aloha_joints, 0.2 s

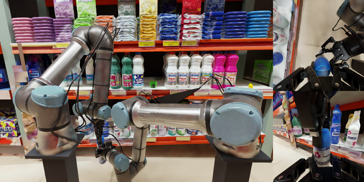R joints 146 10 73 -248 -108 -175, 369 288 228, 77 58 -26, 60 -80 0, 48. L joints 61 -40 141 -191 -91 233, 369 288 287, -1 -2 -100, -99 -13 1, 53. Camera -553 -1 866, 97 5 -25, 4 -100 -2
[1.061, -0.696, 2.461, -3.337, -1.596, 4.071, 0.61, 2.553, 0.178, 1.273, -4.324, -1.892, -3.051, 0.55]

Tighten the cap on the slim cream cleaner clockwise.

[1.061, -0.712, 2.465, -3.325, -1.596, 4.071, 0.87, 2.552, 0.182, 1.275, -4.317, -1.891, -3.052, 0.08]
